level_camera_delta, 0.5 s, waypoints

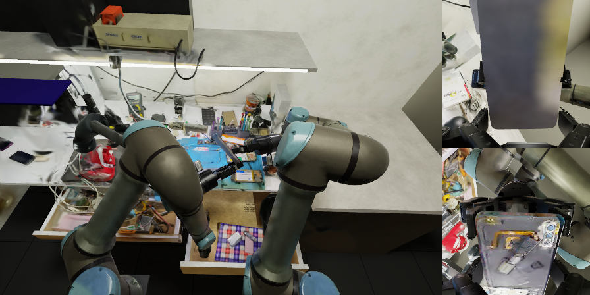R 53 660 548, -95 -4 -31, 22 -79 -57, 82. L 90 692 516, 86 -12 50, 22 -79 -57, 87. Camera 920, 2 76 65, 100 -3 0

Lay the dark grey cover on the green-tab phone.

R500500500500500500460 L500499501499500500458
